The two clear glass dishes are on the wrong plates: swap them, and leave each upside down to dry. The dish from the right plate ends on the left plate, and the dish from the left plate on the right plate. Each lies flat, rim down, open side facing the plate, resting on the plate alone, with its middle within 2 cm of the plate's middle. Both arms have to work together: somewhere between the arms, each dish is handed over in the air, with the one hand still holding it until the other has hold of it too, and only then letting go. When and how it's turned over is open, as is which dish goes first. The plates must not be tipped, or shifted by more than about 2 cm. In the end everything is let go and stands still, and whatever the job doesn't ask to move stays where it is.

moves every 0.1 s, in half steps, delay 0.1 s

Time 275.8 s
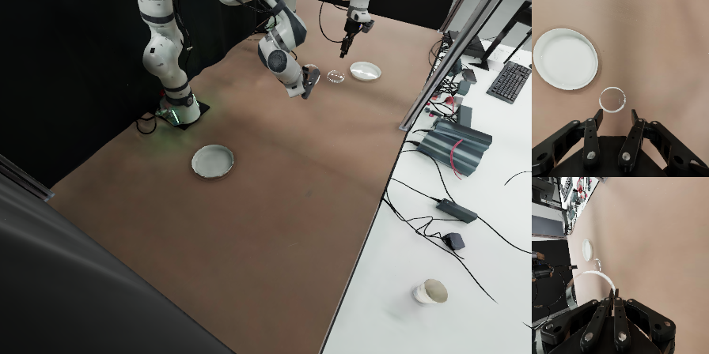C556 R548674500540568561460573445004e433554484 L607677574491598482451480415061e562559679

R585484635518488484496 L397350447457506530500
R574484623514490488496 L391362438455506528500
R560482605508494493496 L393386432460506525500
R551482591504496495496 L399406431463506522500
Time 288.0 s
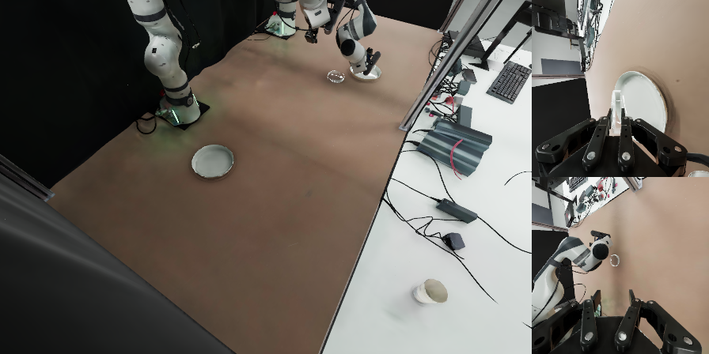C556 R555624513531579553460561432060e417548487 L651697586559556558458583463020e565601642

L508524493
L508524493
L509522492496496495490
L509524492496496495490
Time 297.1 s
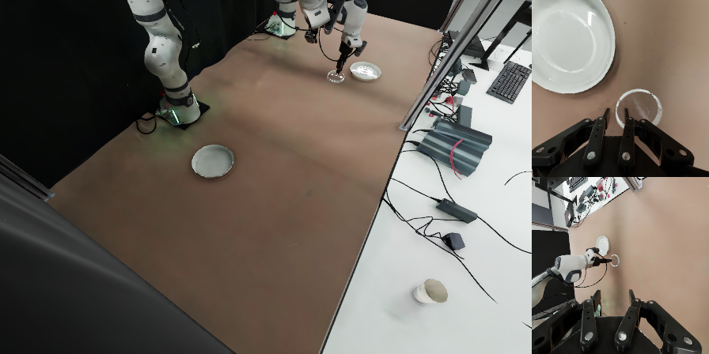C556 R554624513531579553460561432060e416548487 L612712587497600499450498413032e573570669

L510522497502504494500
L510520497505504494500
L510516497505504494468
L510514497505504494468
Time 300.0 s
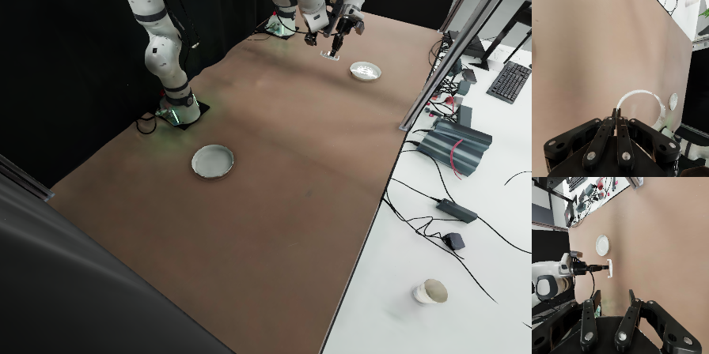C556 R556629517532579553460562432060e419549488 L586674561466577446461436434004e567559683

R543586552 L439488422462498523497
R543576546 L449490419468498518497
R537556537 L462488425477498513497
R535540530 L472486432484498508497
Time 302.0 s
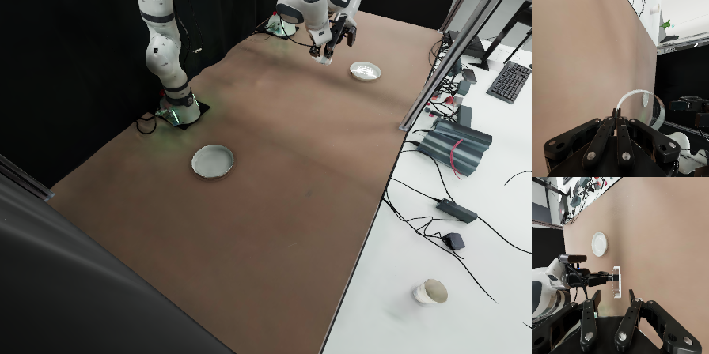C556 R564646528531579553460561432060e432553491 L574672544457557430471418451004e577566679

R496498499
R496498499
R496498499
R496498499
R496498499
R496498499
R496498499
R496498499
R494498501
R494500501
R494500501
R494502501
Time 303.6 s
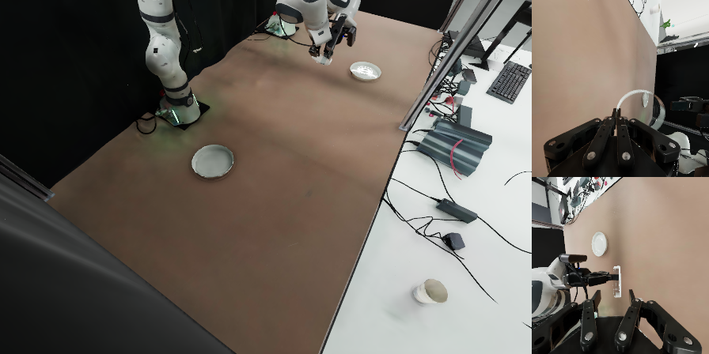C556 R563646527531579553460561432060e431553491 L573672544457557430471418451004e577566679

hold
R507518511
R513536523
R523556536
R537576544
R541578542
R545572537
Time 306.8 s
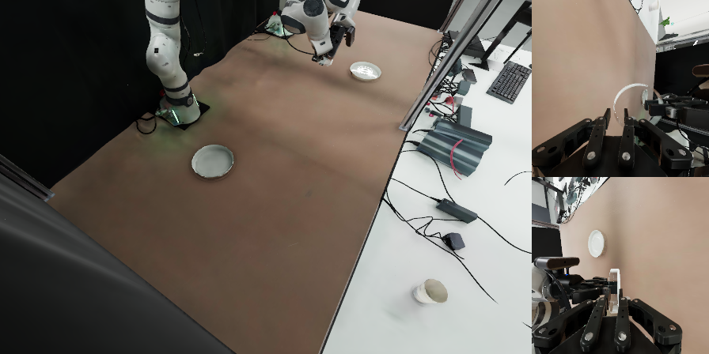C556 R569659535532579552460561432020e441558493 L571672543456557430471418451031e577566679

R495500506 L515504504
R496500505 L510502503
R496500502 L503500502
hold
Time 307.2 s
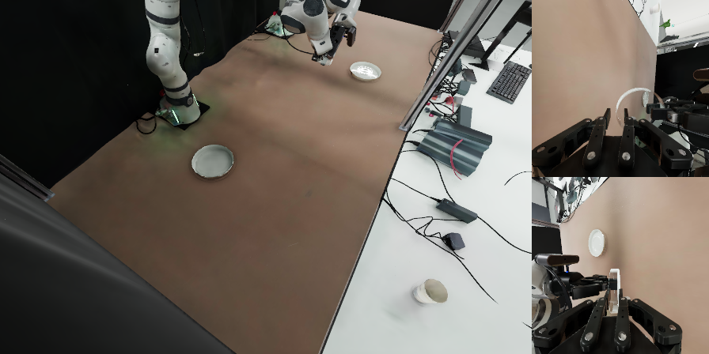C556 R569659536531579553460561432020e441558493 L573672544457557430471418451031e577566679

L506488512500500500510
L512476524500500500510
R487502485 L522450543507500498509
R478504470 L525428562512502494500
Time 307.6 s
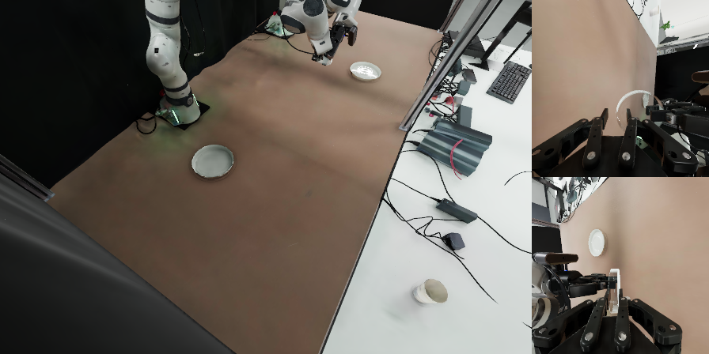C556 R569659536531579553460561432020e441558493 L576671544458557429471418451041e576565680

R458508440 L524408577528502487540
R440508415 L524400587543502478540
R410510387494502505490 L517404582547500476540
R388508370488502509490 L511414574545500474533
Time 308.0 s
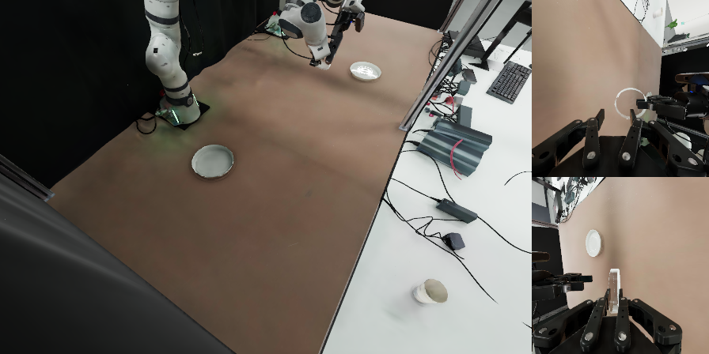C556 R565662528531579553460561432020e439557491 L581658550462567436465426443062e566557686

R369510360474504520490 L503438561535500481520
R357512355462504529490 L502460550527500488507
R350514358453508537490 L501486534516500495500
R352514362449512539490 L502504524511500499500
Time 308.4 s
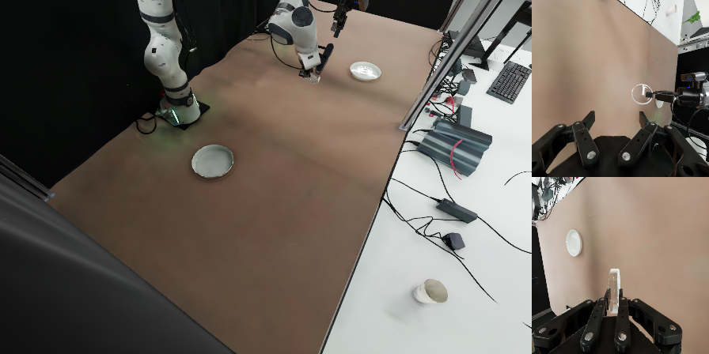C556 R549667507523588542454548425020e430553488 L583645557469579447459438433088e553551691

R352518365446512539490 L501514518510500500500
R353520363446512539490 L499516517510502500500
R354522361446514539490 L498514516510502500500
R359522359445514538490 L496514515509502502500
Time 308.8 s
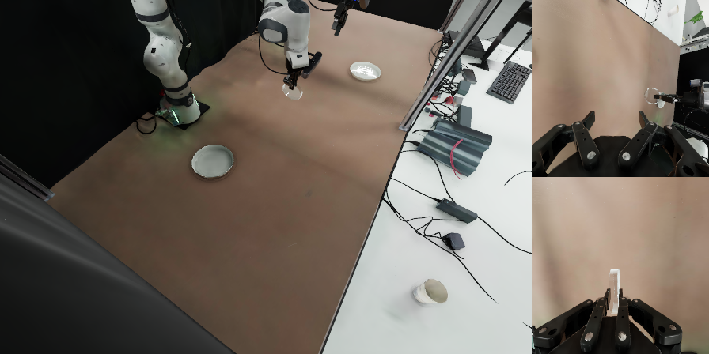C556 R529671487503599516445515418020e421550486 L583645558470580448459440432088e552551692

R359522359445514538490 L497510510507500501500
R360522361445512535490 L498506506
R360522363445512535490 L498504503
R359522365443510534490
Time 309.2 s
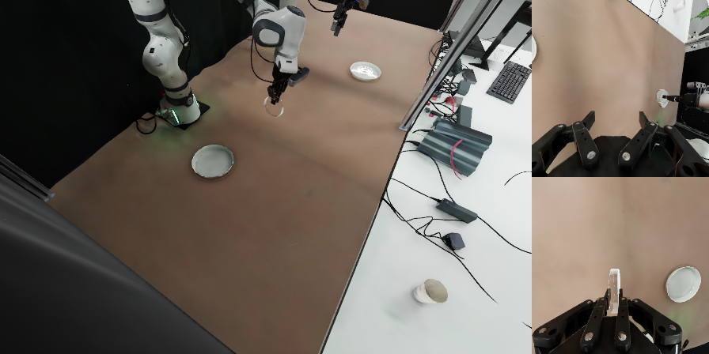C556 R508677467481598490441480421020e418549485 L583646560470581450459442430088e552551692

R360522368442510536490
R361524369442510536490
R363528370442510536490
R367534371442508536490
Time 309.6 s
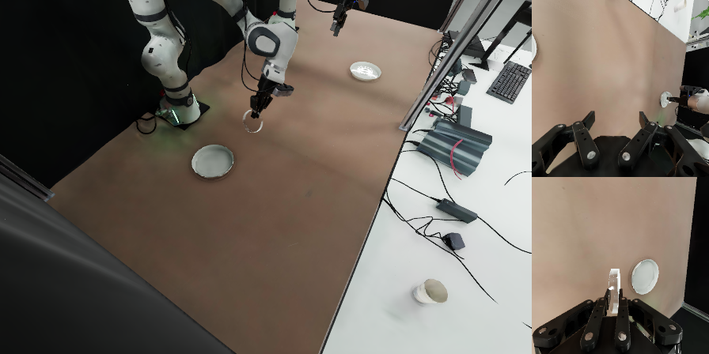C556 R486681448460585466446448434020e419549484 L583647560470582451459442430088e552551692

R371540376446506534490
R374544382447506532490
R384544395459504524490
R396540406468502515490
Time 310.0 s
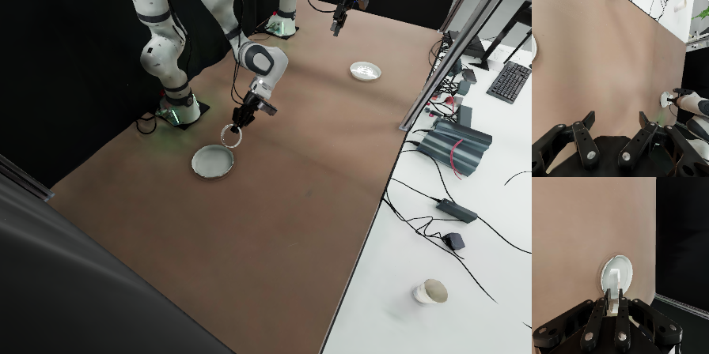C556 R464686431444565448457424451020e425551482 L583647560470582451459442430088e552551692

R413534422479500507490
R428528433487498500490
R447524451492496494490
R460520464495496491490
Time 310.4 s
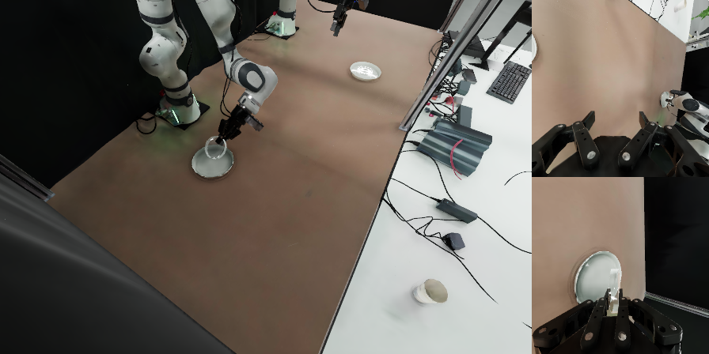C556 R450692421438555444463417459020e430553478 L583647560470582451459442430088e552551692

R477514477495496491490
R491508485495496491490
R501502488495496491490
R506502489495494491490
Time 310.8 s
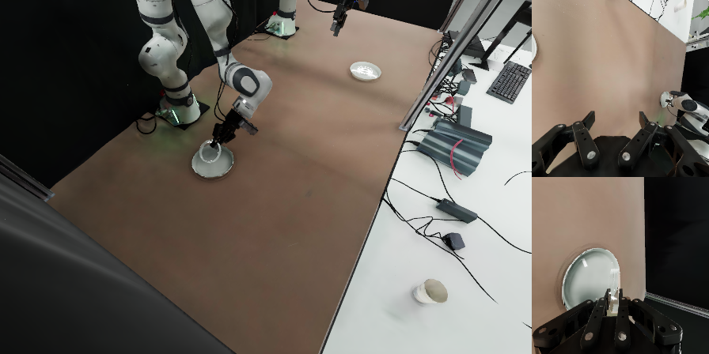C556 R445694418437555445462417459020e430553477 L583647560470582451459442430088e552551692

R506500489495494491490
R502500491495496494490
R498498496
R500496497
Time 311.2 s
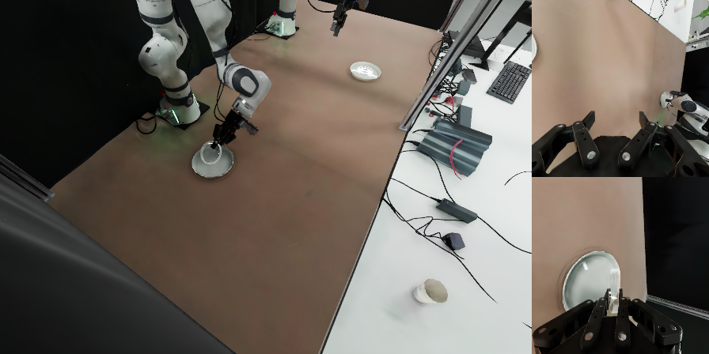C556 R446694417440555442461417461020e429553477 L583647560470582451459442430088e552551692

R500494500
R502494501
R502496501
hold
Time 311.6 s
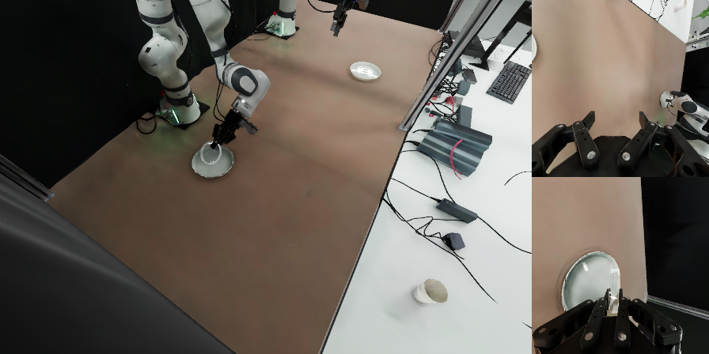C556 R446694417441556442460417461020e429553477 L583647560470582451459442430088e552551692

hold
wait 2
R498506496
R495510494
R493516492
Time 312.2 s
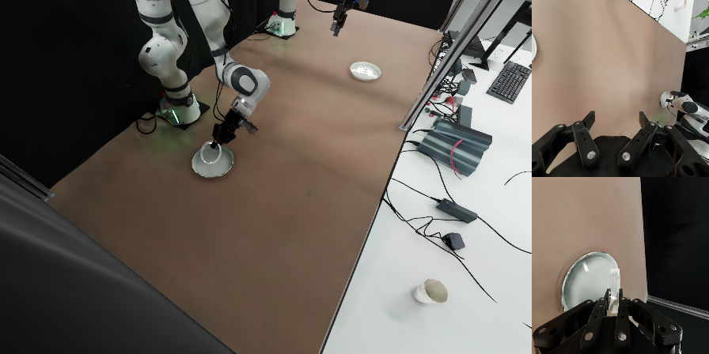C556 R446694417441556442460417461020e428553477 L583647560470582451459442430088e552551692

R493516492
R493520489
R491522488
R493526487
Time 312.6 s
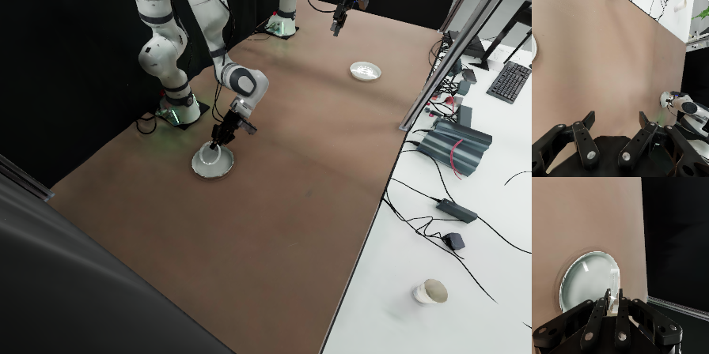C556 R445694416442556441460417460020e428553477 L583647560470582451459442430088e552551692

R491526488
R495530491
R498534493
R499534494
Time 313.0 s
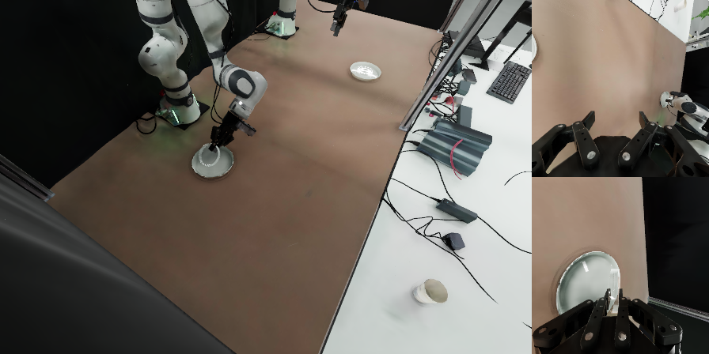C556 R444696415442557441460418460020e429553476 L583647560470582451459442430088e552551692

R501536493
R502536491
R502534491
R503534490
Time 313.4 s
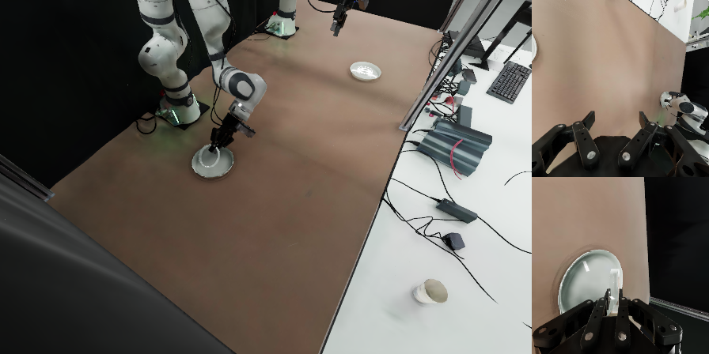C556 R443699416442557442460418460020e431554476 L583647560470582451459442430088e552551692

R506534489
R507534488
R507534488
R507536488
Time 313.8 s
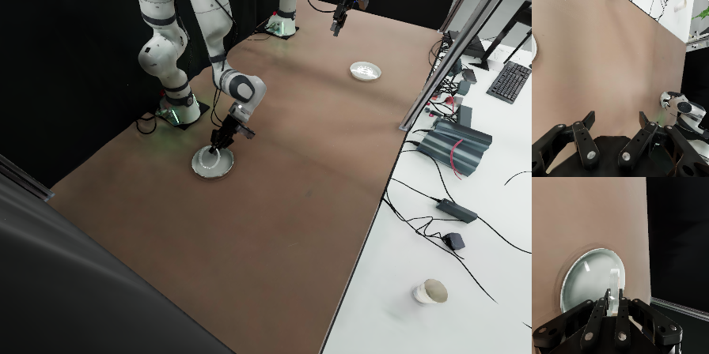C556 R443701416442557442460418460020e433555475 L583647560470582451459442430088e552551692

R507534488
R505536486
R500500500500500500490
R500500500
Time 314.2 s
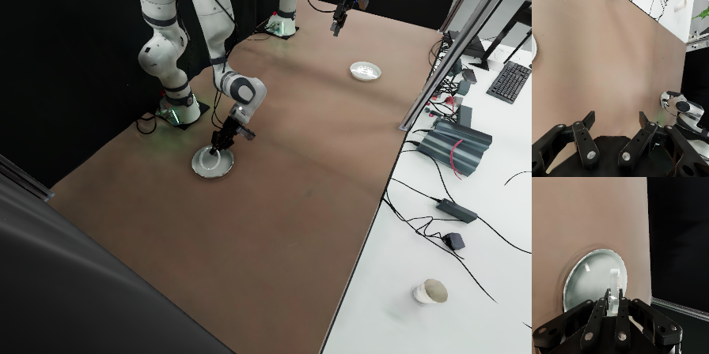C556 R443703416442557441460418460020e435556474 L583647560470582451459442430088e552551692

hold
hold
R500500500500500500514
R500500500500500500512
R500500500500500500512
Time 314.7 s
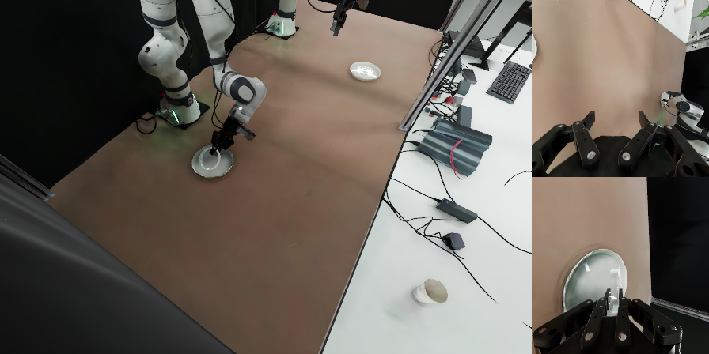C556 R443703415442557441460418460022e435556474 L583647560470582451459442430088e551551692

R500500500500500500507
hold
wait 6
R508504506
R514506511500502503500
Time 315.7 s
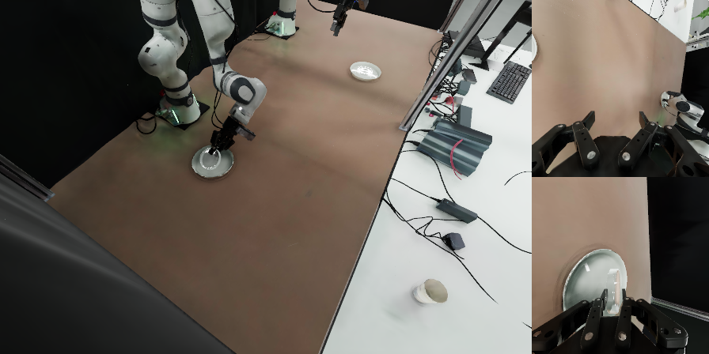C556 R443703415442557441460418460032e435556474 L583647560470582451459442430088e551551692

R522512514
R528516519
R530518521500506503500
R530522521499506504500
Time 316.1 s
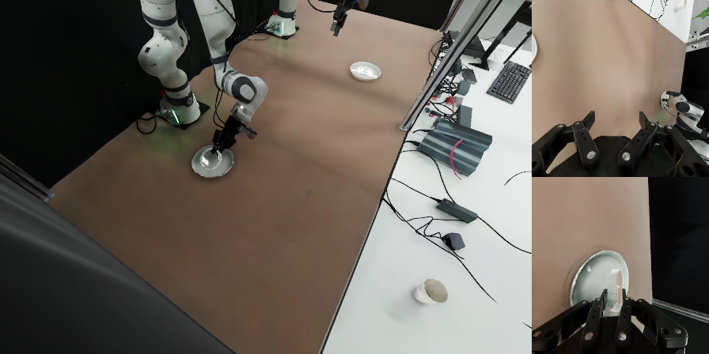C556 R446703417444557441460418459032e436556475 L583647560470582451459442430088e551551692

R532520527499506504500
R535520533498506506500
R536504538498506506500
R538486539497506508500
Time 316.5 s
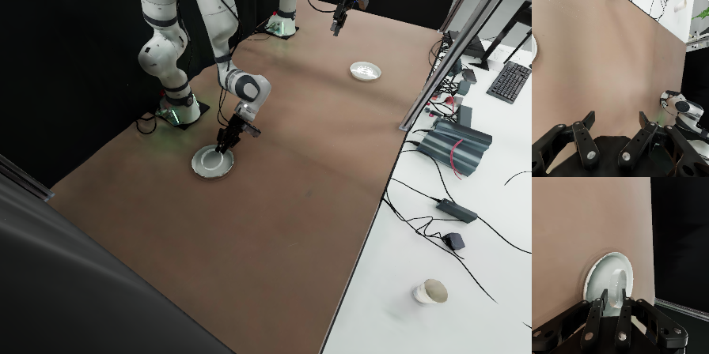C556 R450704420444559442458419458032e437557475 L583647560470582451459442430088e551551692

R542456543497504508500
R544430547498504509500
R544406547499504507540
R540392546502502507540
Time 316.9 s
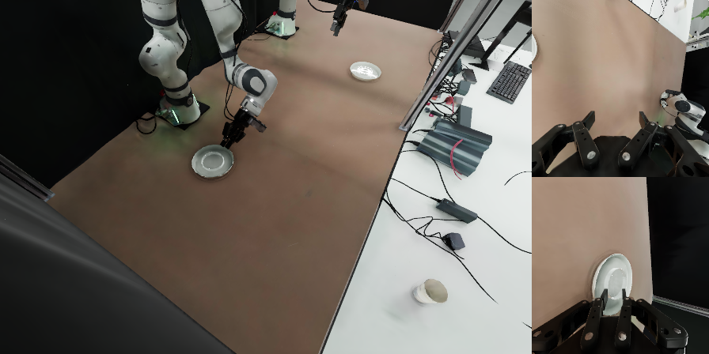C556 R456699425443557441459418461032e436556478 L583647560470582451459442430088e551551692

R531396542504502505540
R523406538505502504540
R514428534505502504530
R511446531506502505517
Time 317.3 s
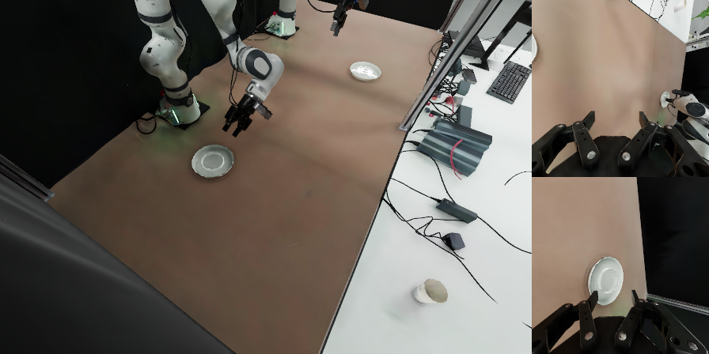C556 R461684429443556440458417462077e427552482 L583647560470582451459442430088e551551692

R503470528505502506505
R500488526507504508500
R499498524507504508500
R500502523507504508500
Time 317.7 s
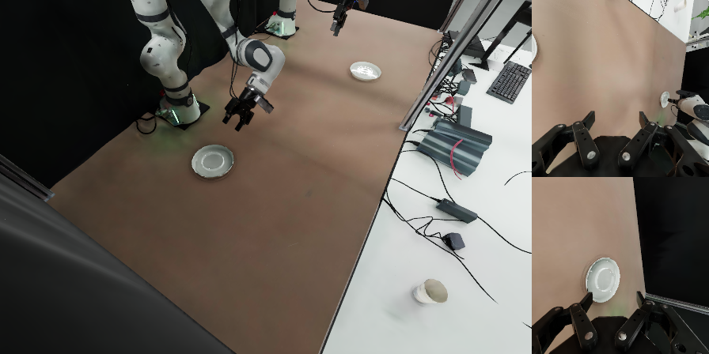C556 R462678430444557440458418462088e422550484 L583647560470582451459442430088e551551692

R500502523507502508500
R501502521505502509500
R504500518502502507500
R505500509
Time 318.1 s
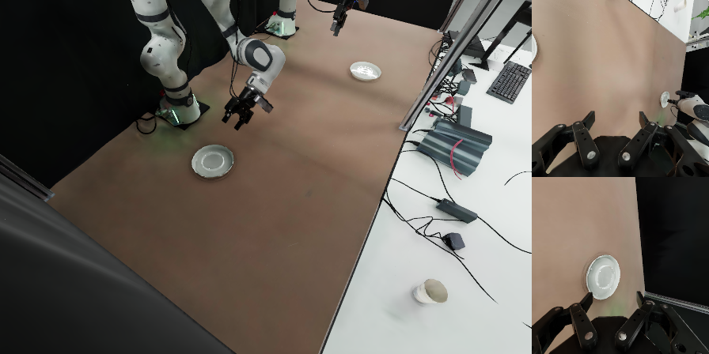C556 R462678432442557441459418461088e422550484 L583647560470582451459442430088e551551692

R506504502
R504506498
R501508496
R501506496
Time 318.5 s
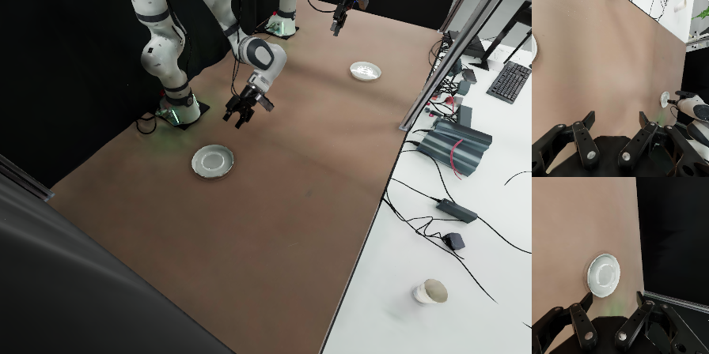C556 R462678433441556442460417460088e423550484 L583647560470582451459442430088e551551692

R500504497
hold
hold
hold
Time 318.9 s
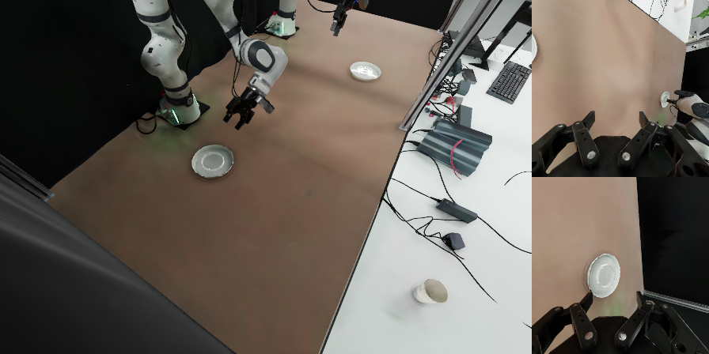C556 R462679432440556442461417461088e424551484 L583647560470582451459442430088e551551692

hold
hold
hold
hold
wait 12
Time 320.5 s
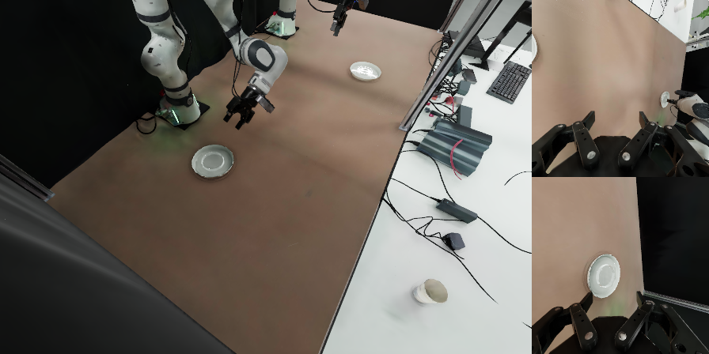C556 R463678432441556442460417461088e424550484 L583647560470582451459442430088e551551692

hold
hold
hold
hold
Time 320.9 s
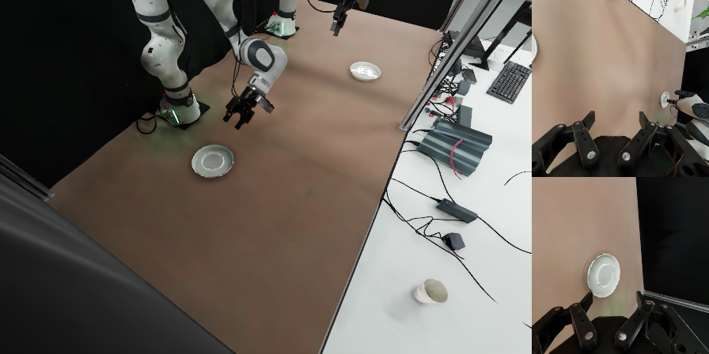C556 R462678432441556442460417461088e424550484 L583647560470582451459442430088e551551692

done
